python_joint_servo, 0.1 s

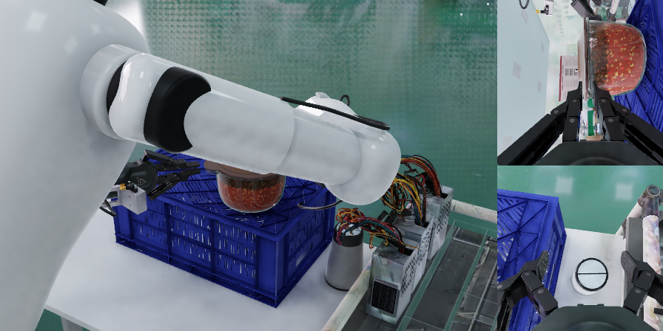R joints 95 -65 -79 80 -147 -52 138, 644 -90 246, 66 21 -72, 31 -95 0, 93. L joints -15 74 -18 -61 44 68 133, 413 163 309, 87 -50 -1, -1 0 -100, 12. Camera -416 -697 978, 67 56 -49, 65 -76 0
right.servo_j([1.655, -1.128, -1.373, 1.402, -2.563, -0.904, 2.402])
right.gripper.move(0.093)
left.servo_j([-0.257, 1.295, -0.312, -1.069, 0.768, 1.179, 2.326])
left.gripper.move(0.012)

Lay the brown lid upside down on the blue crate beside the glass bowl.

right.servo_j([1.836, -0.990, -1.417, 1.415, -2.182, -0.823, 2.080])
left.servo_j([-0.276, 1.276, -0.222, -1.095, 0.707, 1.100, 2.346])
